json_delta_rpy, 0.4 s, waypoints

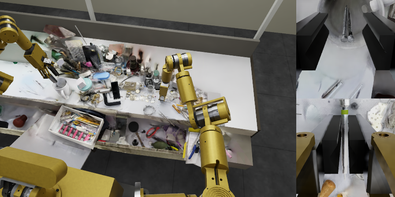R 580 -204 22, 8 4 -100, 100 -3 8, 6. L 510 398 146, 3 -15 -99, -98 -19 0, 33. Camera -43 -263 1099, 49 11 -87, 23 -97 0

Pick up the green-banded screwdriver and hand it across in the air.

{"right": {"position": {"x": 2.5, "y": -0.8, "z": 38.8}, "rotation": {"roll": 0.2, "pitch": -0.3, "yaw": -0.1}, "grip": 0.00}, "left": {"position": {"x": 0.1, "y": 0.0, "z": 0.1}, "grip": 0.38}}
